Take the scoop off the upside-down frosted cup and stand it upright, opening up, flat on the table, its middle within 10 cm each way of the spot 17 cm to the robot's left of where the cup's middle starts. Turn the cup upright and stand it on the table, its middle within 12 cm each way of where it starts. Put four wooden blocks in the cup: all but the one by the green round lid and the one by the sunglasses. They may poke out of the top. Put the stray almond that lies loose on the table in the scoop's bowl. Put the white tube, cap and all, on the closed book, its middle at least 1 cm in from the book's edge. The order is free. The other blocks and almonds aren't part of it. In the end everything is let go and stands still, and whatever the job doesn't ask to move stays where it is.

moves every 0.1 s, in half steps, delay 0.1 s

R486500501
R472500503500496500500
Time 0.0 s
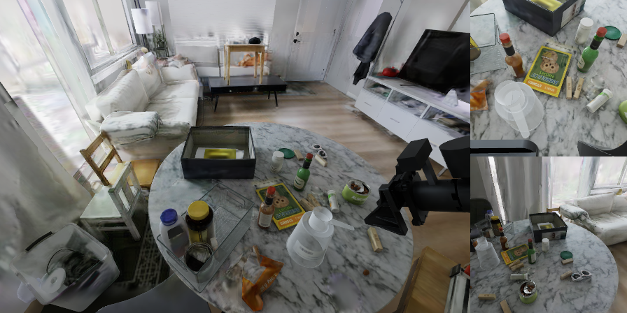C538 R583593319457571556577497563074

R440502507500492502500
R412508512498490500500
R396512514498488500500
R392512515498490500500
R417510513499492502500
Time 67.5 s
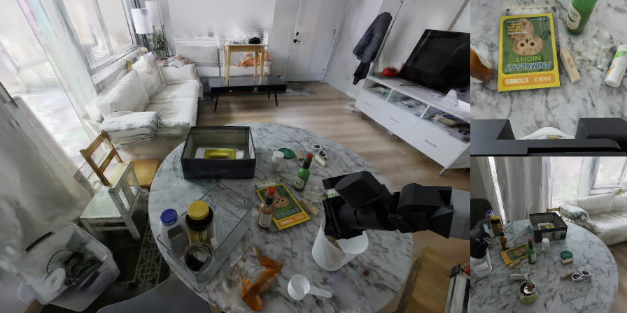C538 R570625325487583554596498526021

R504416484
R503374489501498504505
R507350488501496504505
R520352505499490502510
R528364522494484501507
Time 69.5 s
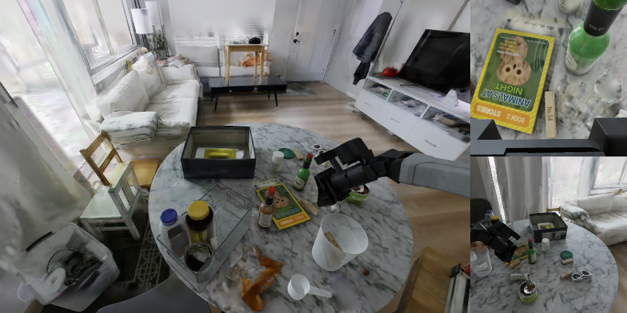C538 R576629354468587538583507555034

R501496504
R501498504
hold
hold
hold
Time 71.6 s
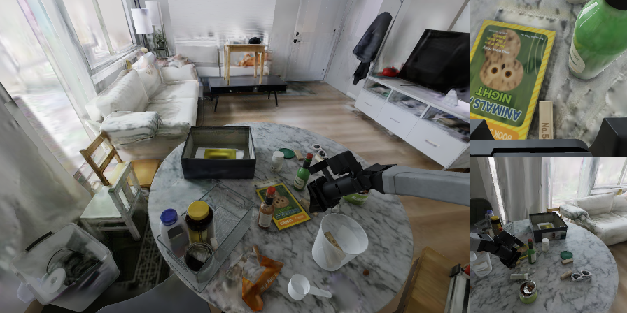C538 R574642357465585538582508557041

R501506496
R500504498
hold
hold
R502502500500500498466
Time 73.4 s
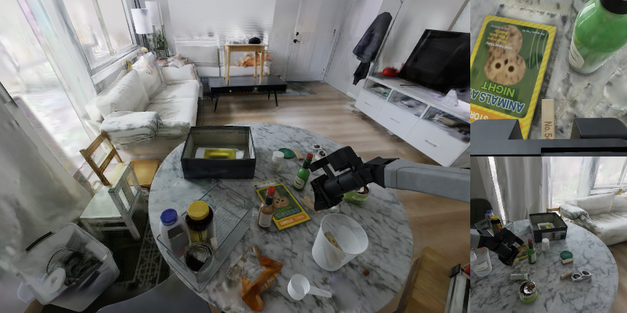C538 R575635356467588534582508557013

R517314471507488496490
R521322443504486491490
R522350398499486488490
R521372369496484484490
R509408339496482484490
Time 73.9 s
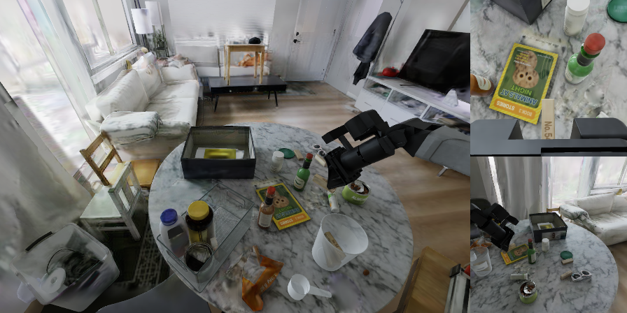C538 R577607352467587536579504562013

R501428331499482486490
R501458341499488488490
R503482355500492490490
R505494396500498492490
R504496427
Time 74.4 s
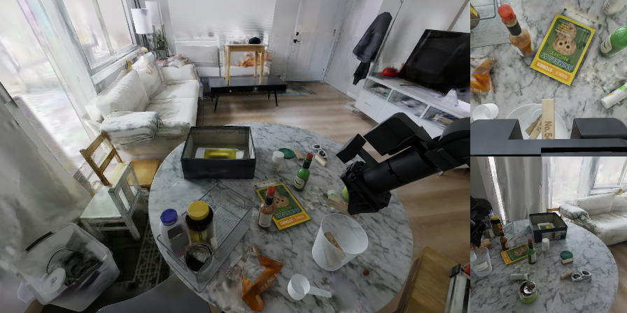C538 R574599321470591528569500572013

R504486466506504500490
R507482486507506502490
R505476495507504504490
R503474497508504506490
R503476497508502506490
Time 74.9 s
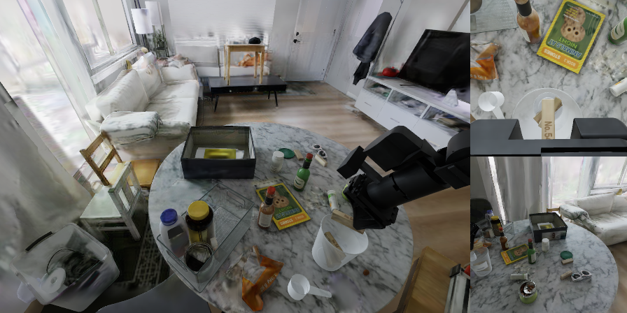C538 R574601314474593527569498572013

R503476495506502507490
R501478496505502505490
R500486498
R498496500
hold
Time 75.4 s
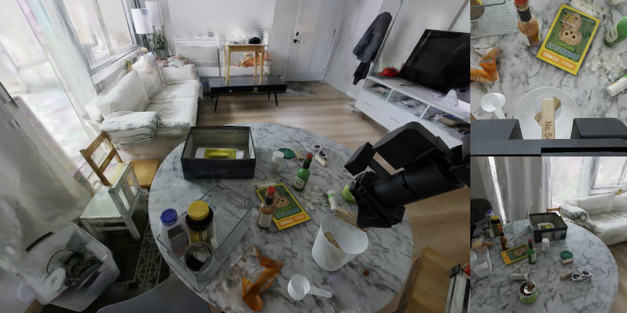C538 R575598314472591530570498571013

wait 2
R498510500498498499490
R498522500495498495490
R500548500489498488490
R500574500483498482490
R502602500478498477490
R503614497477498475490
R501600498483498482490
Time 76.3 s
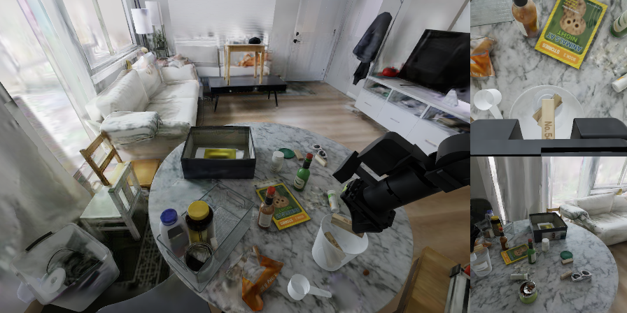C538 R575609313481596522570498571013

R499580502491500490490
R495556505
R494542508
R493530506500498500514
R493524506498498500510
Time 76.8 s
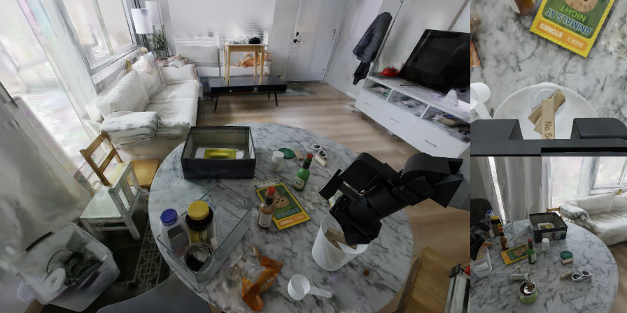C538 R576618313485597519570497571013

R497520503498498499509
R498520500498498499495
R500520500
R500520500
R501518498
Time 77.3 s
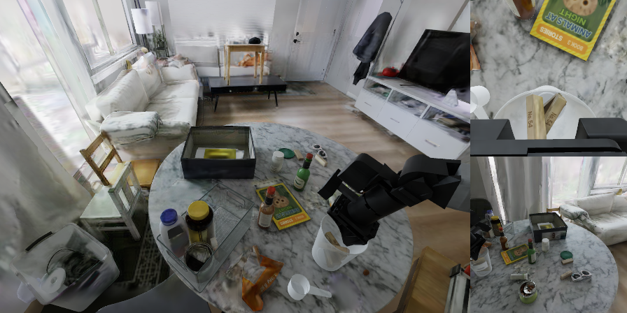C538 R575619314484597520570497571021

R498502500
R499486502
R496456507
R493426512500502502500
R490406525505514505508
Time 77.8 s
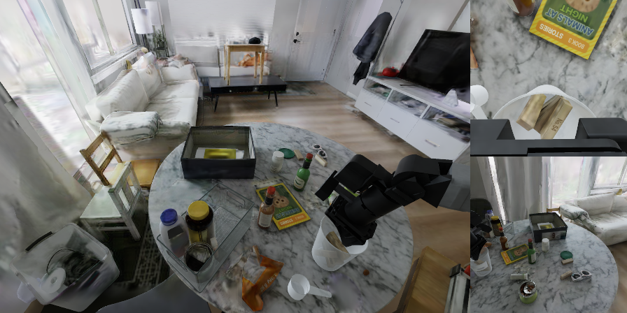C538 R575618314485597518570497571021

R496402534510524506508
R504418549512544507516
R511432561515560511511
R522456581517574510517
R529470592521580511508
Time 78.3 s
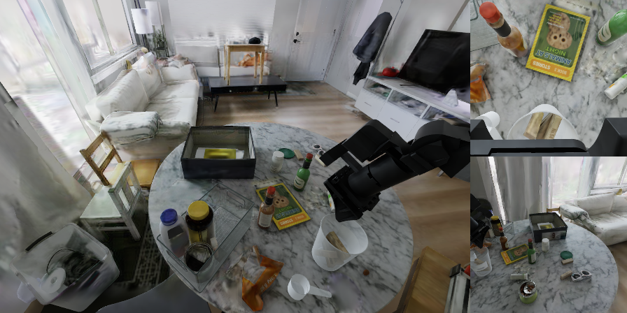C538 R570601326481592533584498554044

R539502598519578510510
R547526604519574510500
R558560609516568506500
R571588610511562503500
R573602612511558501500
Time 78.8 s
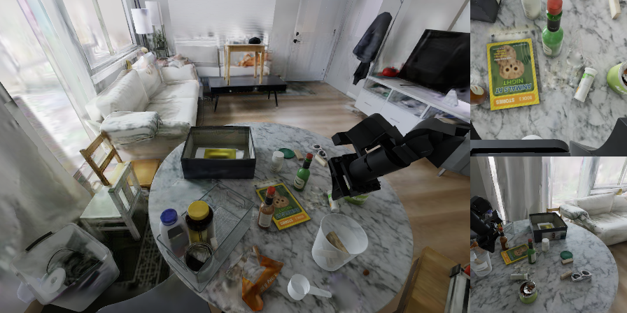C538 R579606342495589545598497517054

R572600614511554503500
R562584608516550504500
R554572600516544504500
R540550579516536504500
R530534561511528503500
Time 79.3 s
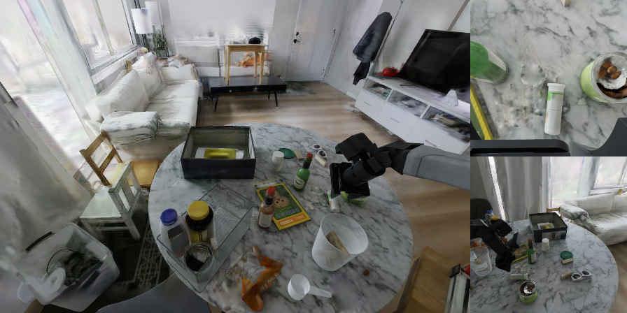C538 R594627360510588546599496486054

R518514539509518504500
R510502524507512502500
R506494517507508502500
R507492513504506501500
R509494510504506499500
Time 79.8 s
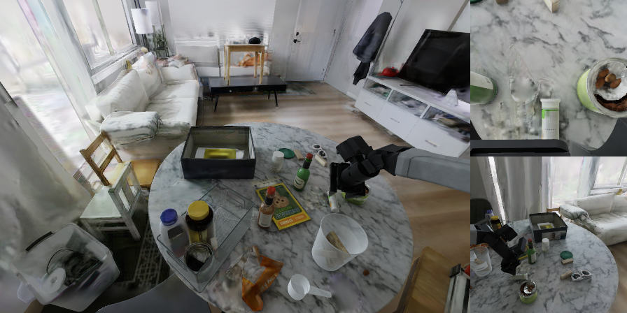C538 R596631365513587548598497478054

R508494508504506499500
R508494508
R506496507
R503496505
R501496504
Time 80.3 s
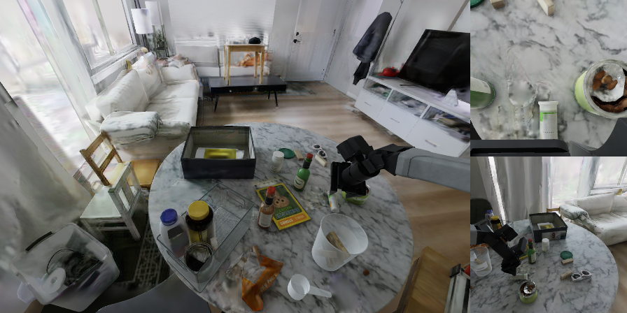C538 R597631366515586548597497476054

R499496502
R499496502
R499496502
R499496502
R498496500
R498496500
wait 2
R499508502
R501520504
R502542508
R504566509
R509586504
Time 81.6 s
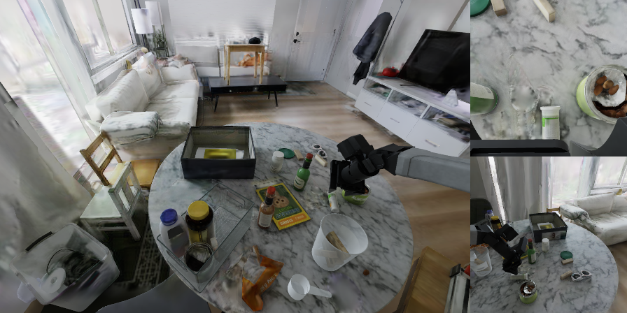C538 R596631368513585552597500475054

R510592500493500498500
R508574498494498500500
R504550501
R500530500
R499522496
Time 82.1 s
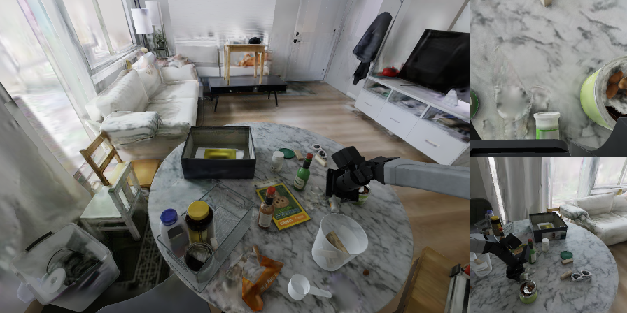C538 R598642370515585550597499474054

R500522490496496499500
R502524485493496498500
R502526483493496498500
R502524483493496498500
R501518487494498500500
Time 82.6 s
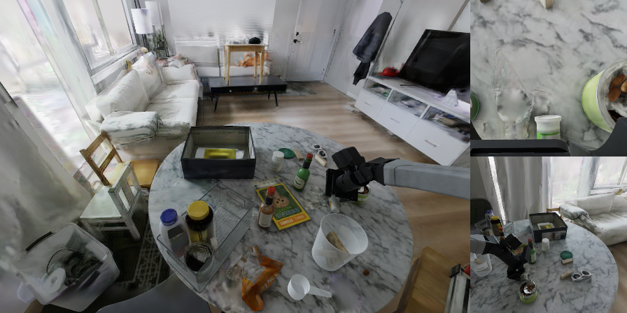C538 R598643370515585550597499474054

R499508494
hold
R498496499
R498496500
hold
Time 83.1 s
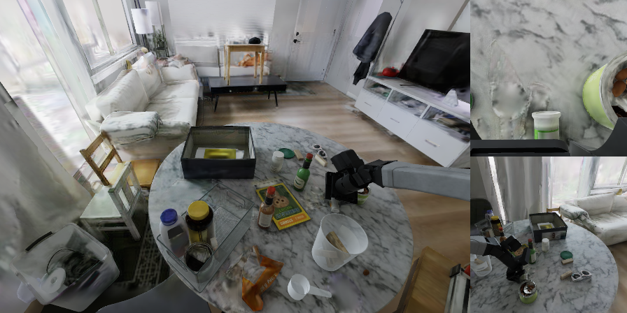C538 R598645369514586549597498475054

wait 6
R500496500500500500463
R500496500500500500463
R500496502502500500476
R500496502502500500492
R500496502502500500492
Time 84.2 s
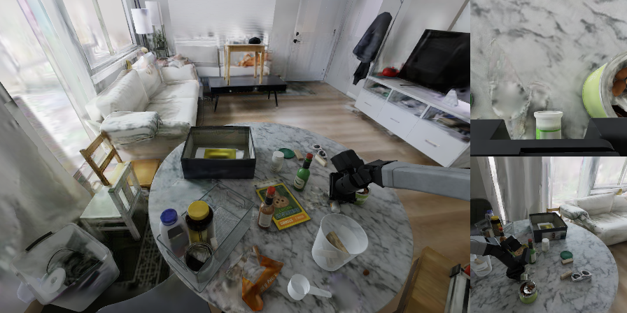C538 R598645368514586548597498475025

R500496502502500500492
R500486500
R500476498
R499454494
R498430492
R475416492504492501490
R453406487507482502490
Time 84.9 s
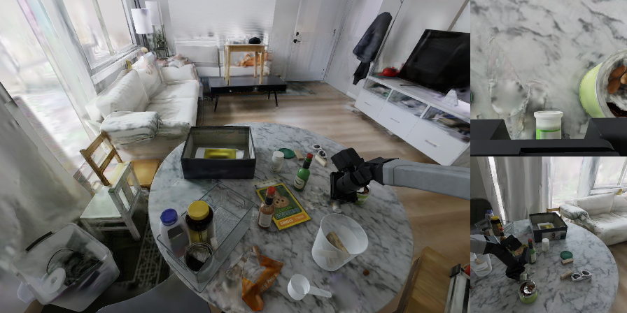C538 R598643367515587546597496476025

R405422484507464502490
R369444477504446501490
R337472475502432501490
R324498474498424500490
R335526473495426495490
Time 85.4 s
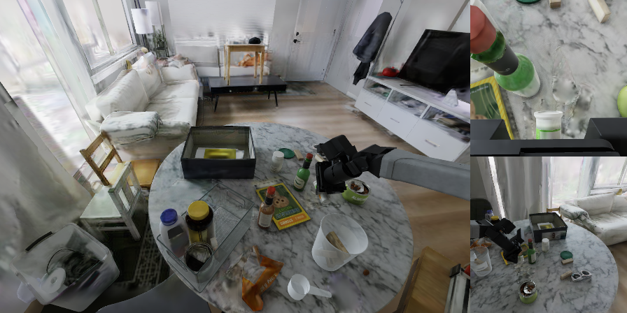C538 R572629365496584554600500507025

R351536473492430494490
R391528478494444493490
R421516483495456495490
R462506489497472497490
R484506492497484497490
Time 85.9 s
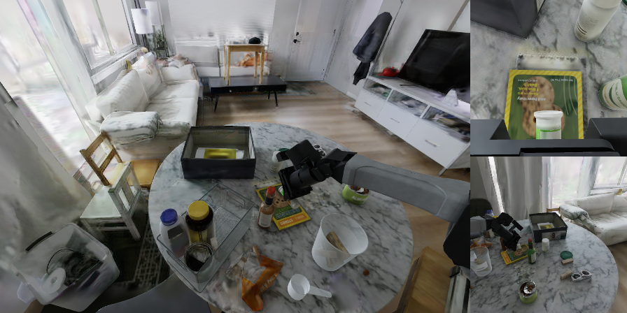C538 R548633362481585548592499539025

R498510492497492497490
R500510494497494497490
R500510498
R500508498
R500508498
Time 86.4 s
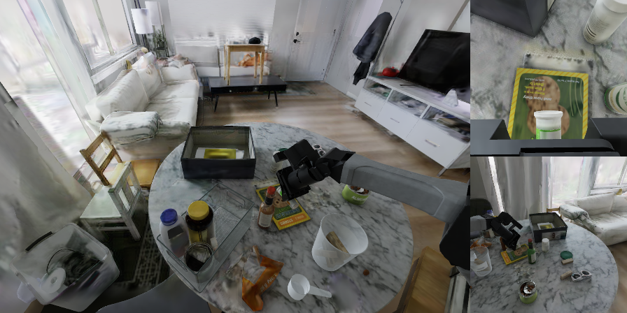C538 R548633361480586547590498543025

R500506500
R500504500
hold
hold
hold
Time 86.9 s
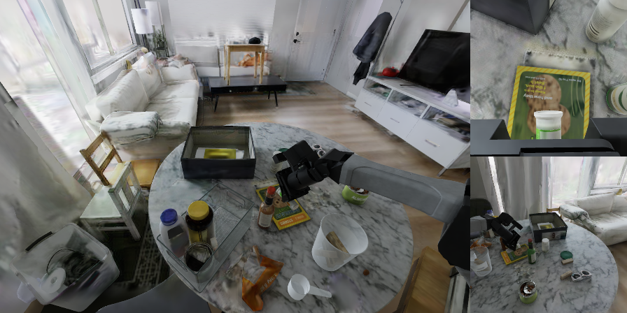C538 R548634361480586546590498544025

hold
R498506500
R498514500
R499526502
R499538502
R499548502
R498552500
R497540503
R497528505
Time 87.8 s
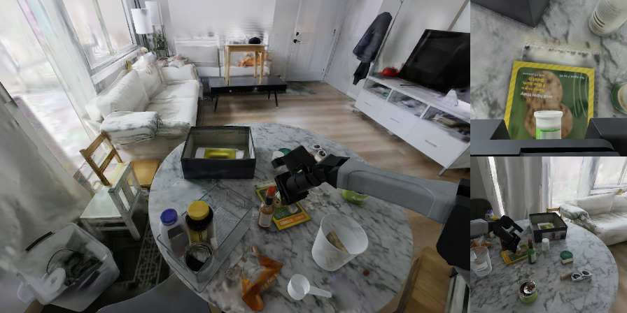C538 R548640360481587545590497544025

R498516507
R497510505
R497510503
R498508500
R500510500500500502514
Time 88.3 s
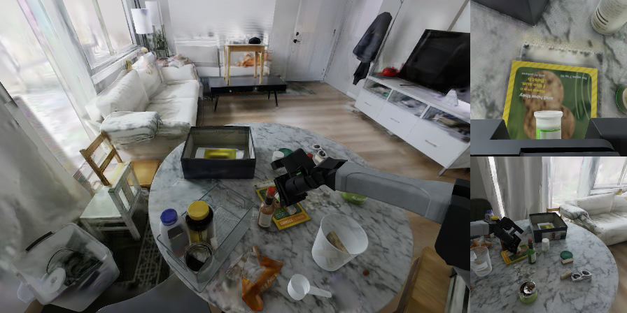C538 R548641361480586546590498544025

R500510500500500502508
R500508500500500500506
R500500500502500500494
hold
hold
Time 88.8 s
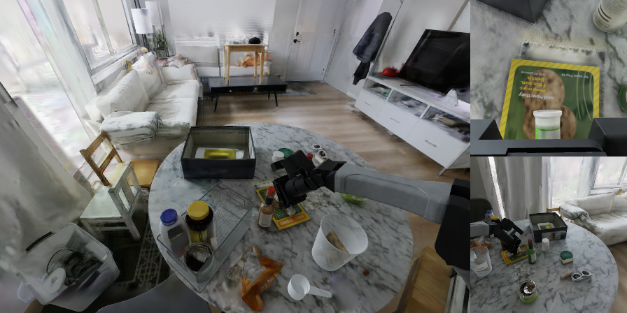C538 R547643361480586546590498544033

hold
hold
R502496500500500500515
R502496500500500500515
R500496498500500500508
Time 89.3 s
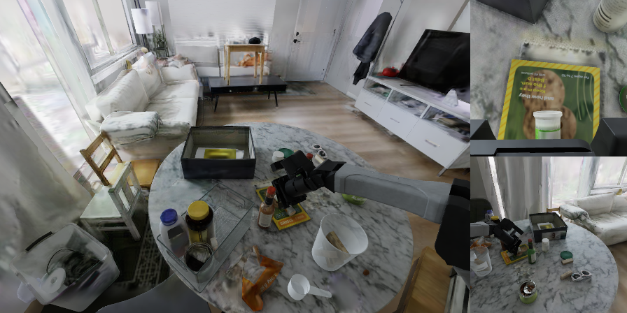C538 R547643361479586546590498544045

R500496498
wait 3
R501486498
R505478495
R507452488499502502500
R508426484499504504500
R510386481498516517500
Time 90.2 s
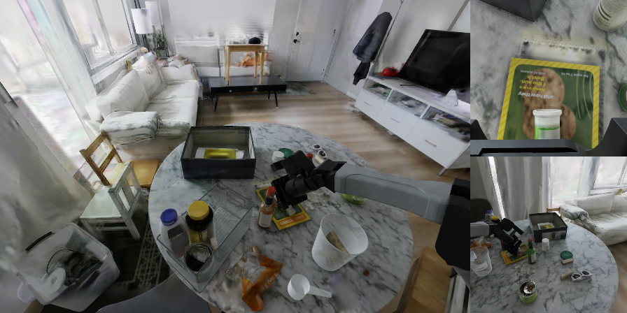C538 R549642360481587545590497544048

R505354486499526527500
R500328492497544546495
R495316497494558559495
R503322497488568567500
R507330494483572570500
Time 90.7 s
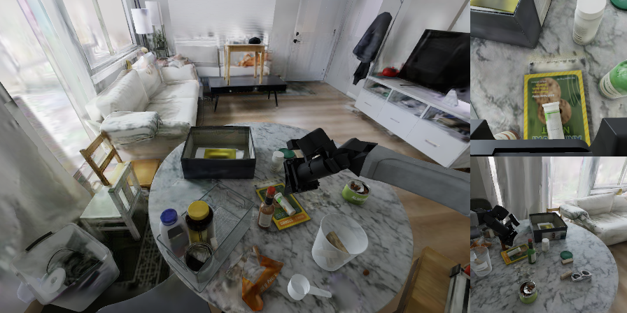C538 R549614359472582550596520521042

R524360471477570564500
R539384449473564556500
R567424415466556544500
R591458393459548533500
R608486378454542524500
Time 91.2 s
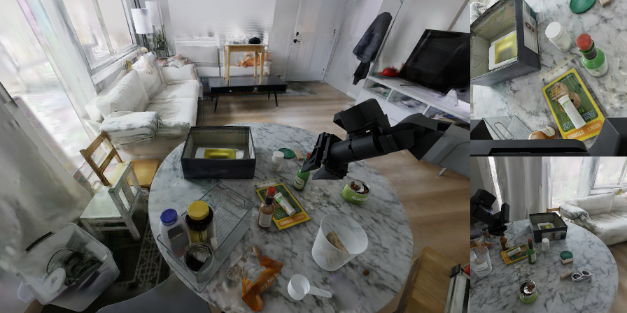C538 R560593349466578552585549482042

R613496375455538519500
R614498371455536517500
R613498367455534517500
R610502370454532516500
R607510368452532514500
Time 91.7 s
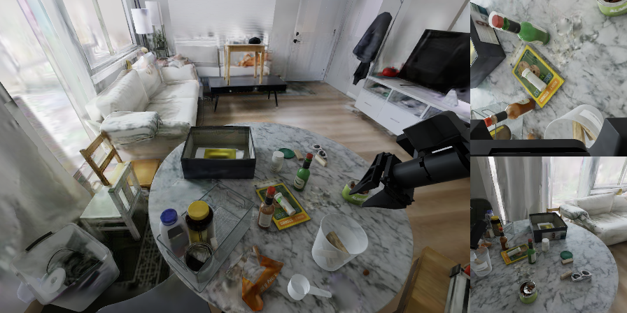C538 R582592328468586541574549454042

R587542387448530507500
R568570403443530502500
R539616433436530493500
R520646458433530486500
R507652478436530485500
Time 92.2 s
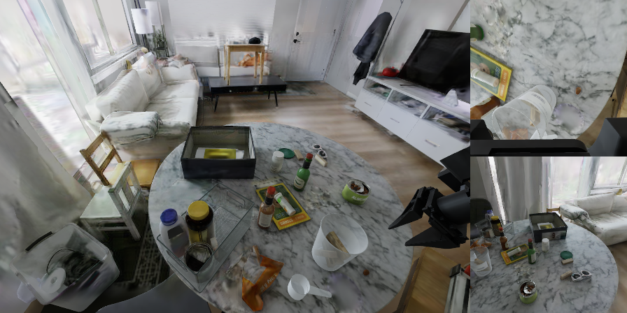C538 R599608308475596514561527426042

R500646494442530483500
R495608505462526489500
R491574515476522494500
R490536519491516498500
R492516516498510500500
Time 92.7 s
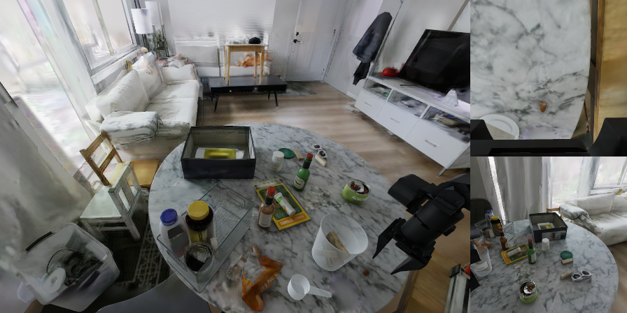C538 R600630305486598488553497415042

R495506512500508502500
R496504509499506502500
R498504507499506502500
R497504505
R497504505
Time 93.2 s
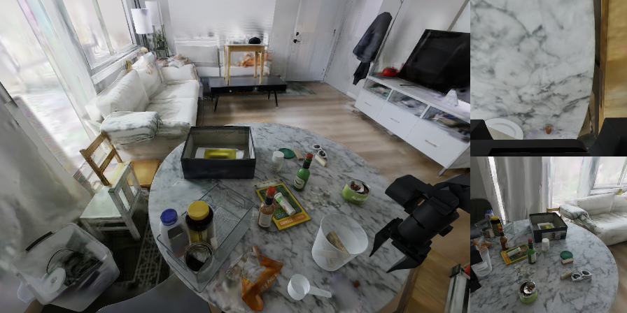C538 R600631307485598489551498414042

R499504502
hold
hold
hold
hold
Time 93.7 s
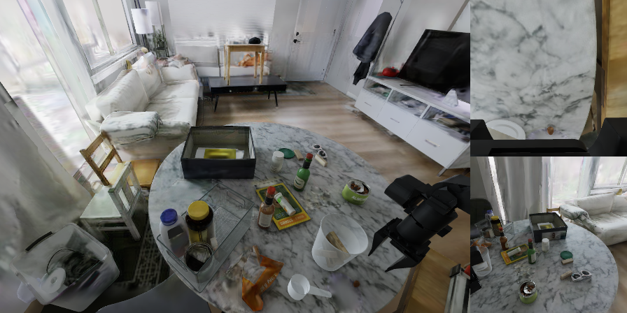C538 R600631307484598489549498413042

R495504495499504502496
R490508492496508507500
R477516483494520516500
R464518478491530523500
R452522475493540531500
R441516480495544536500
